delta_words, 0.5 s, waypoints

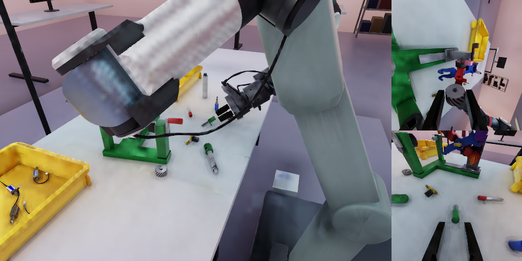R 88 498 875, -85 51 -13, -17 -4 98, 31. L -185 361 741, 12 65 75, 13 -76 64, 36. Camera 538, 0 54 84, 100 1 0

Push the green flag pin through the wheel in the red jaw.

R left 23 down 12 near 2 tipnear 1 close 3 L right 0 close 36
